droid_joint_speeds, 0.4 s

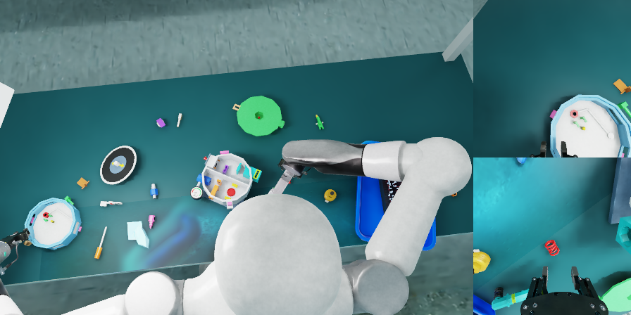R joints 107 34 -132 -107 5 18 51, 394 -152 79, 18 -4 -98, 61 79 8, 39. L joints -84 101 119 -59 -82 23 -33, 258 754 89, 50 12 -86, 26 -97 2, 24. Camera 8 51 1260, 36 -2 -93, -9 -100 -1

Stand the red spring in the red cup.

[0.06, -0.03, -0.07, -0.26, -0.47, -0.19, 0.08, 0.43, 0.00, 0.00, 0.00, 0.00, 0.00, 0.00, 0.00, 0.64]
